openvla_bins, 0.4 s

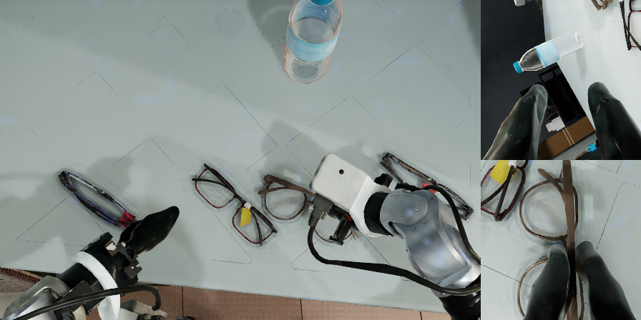R 107 53 835, -56 -9 82, 48 -85 23, 5. L -83 68 690, 65 -53 55, -48 27 83, 30. Camera 847, 0 -29 -96

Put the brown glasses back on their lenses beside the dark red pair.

128 129 133 130 129 130 0 128 128 128 128 128 128 108
